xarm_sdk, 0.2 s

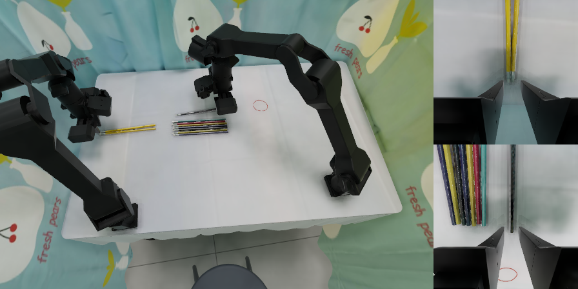R 332 -14 36, -2 -3 -100, 100 2 -3, 20. L 292 404 39, -5 0 -100, -100 0 5, 23. Camera -125 73 634, 45 -7 -89, -15 -99 0
right.set_servo_cartesian([331.7, -14.2, 35.7, -178.6, 1.5, 91.0])
right.set_gripper_position(199)
left.set_servo_cartesian([291.6, 403.8, 39.3, 176.9, -0.1, -89.9])
left.set_gripper_position(230)

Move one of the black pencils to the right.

right.set_gripper_position(215)
left.set_servo_cartesian([292.1, 403.6, 41.3, 177.1, 0.0, -89.6])
left.set_gripper_position(243)
